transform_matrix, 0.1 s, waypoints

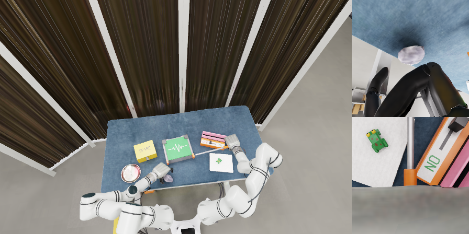R 416 -364 71, -3 19 -98, 99 15 0, 17, tips -16 98 106, -35 114 132, -30 86 77, -42 85 60, -61 80 54. L 252 88 53, -36 -37 -86, 71 -70 0, 81, tips 15 79 130, 33 146 144, 31 83 84, 45 84 68, 61 80 58. Camera -95 34 1296, 55 -3 -83, -10 -99 -3
right matrix: -0.150 0.988 -0.027 0.416 0.969 0.152 0.193 -0.364 0.195 0.003 -0.981 0.071; gripper: 0.017; thumb: -0.016 0.098 0.106; index: -0.035 0.114 0.132; middle: -0.030 0.086 0.077; ring: -0.042 0.085 0.060; little: -0.061 0.080 0.054
left matrix: 0.602 0.713 -0.360 0.252 0.611 -0.702 -0.367 0.088 -0.514 0.001 -0.858 0.053; gripper: 0.081; thumb: 0.015 0.079 0.130; index: 0.033 0.146 0.144; middle: 0.031 0.083 0.084; ring: 0.045 0.084 0.068; little: 0.061 0.080 0.058

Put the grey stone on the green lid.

right matrix: -0.140 0.990 -0.027 0.414 0.968 0.143 0.205 -0.351 0.207 0.003 -0.978 0.071; gripper: 0.000; thumb: -0.017 0.098 0.107
left matrix: 0.602 0.712 -0.361 0.253 0.611 -0.702 -0.366 0.088 -0.514 0.000 -0.858 0.053; gripper: 0.086; thumb: 0.015 0.079 0.129; little: 0.061 0.081 0.057
